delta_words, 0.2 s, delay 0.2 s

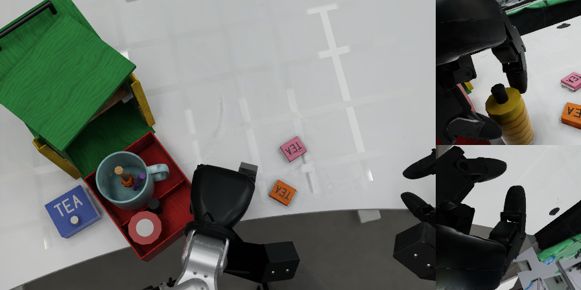R 257 771 132, -57 74 35, 13 -34 93, 19, tips -8 73 128, -5 100 127, -47 46 60. L 27 885 128, 5 99 13, -46 14 -88, 43, tips 0 -58 129, -1 -110 136, -43 -44 60. Camera 951, 0 97 24, 100 0 0

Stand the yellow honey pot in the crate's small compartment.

R right 0 open 7t500500500m500500500 L down 2 near 2 tipnear 1 close 43
